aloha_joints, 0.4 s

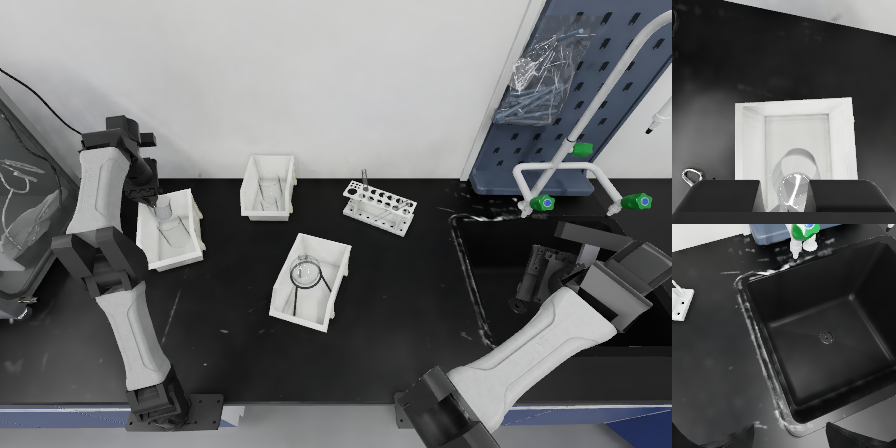R joints -60 59 72 -66 -27 -30, 160 -457 246, 66 -25 -71, -35 -94 0, 62. L joints 13 129 139 -74 -8 0, 464 428 182, 38 24 -89, 28 -95 -13, 5. Camera -112 -64 812, 62 0 -78, -1 -100 0
[0.232, 2.257, 2.433, -1.299, -0.139, 0.006, 0.07, -1.047, 1.026, 1.264, -1.152, -0.464, -0.531, 0.84]

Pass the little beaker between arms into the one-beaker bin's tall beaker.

[0.243, 2.312, 2.329, -1.228, -0.137, 0.020, 0.00, -1.047, 1.026, 1.264, -1.152, -0.464, -0.531, 0.84]
